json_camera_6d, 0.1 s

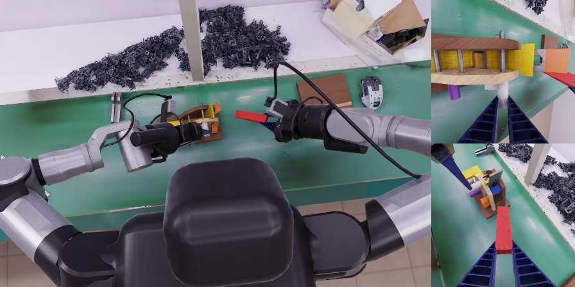R 143 -72 1016, -66 -10 75, 35 -92 19, 24. L -33 -34 1059, 59 -18 78, 74 -27 -62, 16. Camera 1159, 0 -20 -98
{"right": {"position": [0.143, -0.072, 1.016], "rotation": [-0.667, -0.387, -0.637, 0.355, -0.916, 0.185], "gripper": 0.024}, "left": {"position": [-0.033, -0.034, 1.059], "rotation": [-0.320, -0.947, 0.027, 0.738, -0.268, -0.620], "gripper": 0.016}}

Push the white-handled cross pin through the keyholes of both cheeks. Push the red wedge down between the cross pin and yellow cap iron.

{"right": {"position": [0.143, -0.072, 1.016], "rotation": [-0.666, -0.387, -0.637, 0.355, -0.916, 0.185], "gripper": 0.000}, "left": {"position": [-0.034, -0.034, 1.059], "rotation": [-0.342, -0.939, 0.038, 0.677, -0.274, -0.683], "gripper": 0.000}}
